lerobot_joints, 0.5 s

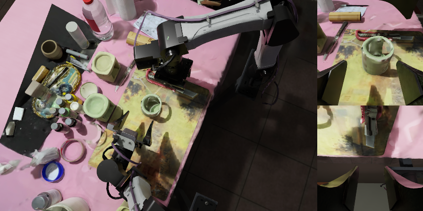R joints 32 110 91 -78 -3 29, 243 -127 108, -13 -1 -99, 5 -100 1, 44. L joints -15 114 41 70 73 3, 329 59 106, 5 -100 -1, -100 -5 -1, 86. Camera 225 130 787, 9 -20 -98, -91 -41 0
{"right_j1.pos": 31.9, "right_j2.pos": 110.2, "right_j3.pos": 91.3, "right_j4.pos": -77.7, "right_j5.pos": -3.3, "right_j6.pos": 29.1, "right_grip.pos": 51, "left_j1.pos": -14.5, "left_j2.pos": 113.8, "left_j3.pos": 41.1, "left_j4.pos": 70.3, "left_j5.pos": 72.9, "left_j6.pos": 2.8, "left_grip.pos": 99}

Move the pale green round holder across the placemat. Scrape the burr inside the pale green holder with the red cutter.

{"right_j1.pos": 31.9, "right_j2.pos": 110.2, "right_j3.pos": 91.3, "right_j4.pos": -77.7, "right_j5.pos": -3.3, "right_j6.pos": 29.1, "right_grip.pos": 52, "left_j1.pos": -14.5, "left_j2.pos": 113.6, "left_j3.pos": 40.9, "left_j4.pos": 69.5, "left_j5.pos": 72.9, "left_j6.pos": 3.8, "left_grip.pos": 100}
